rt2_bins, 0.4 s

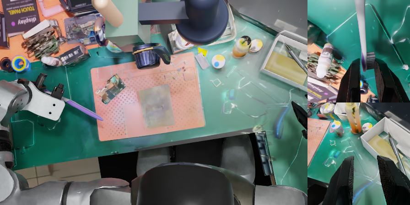R 173 -216 147, 69 43 -59, 43 -89 -14, 26. L 206 366 63, 14 6 -99, -88 46 -10, 14. Camera 154 -12 865, 3 13 -99, 0 -99 -13

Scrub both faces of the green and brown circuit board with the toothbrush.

0 131 141 124 132 129 133 175 127 109 131 121 116 121 255
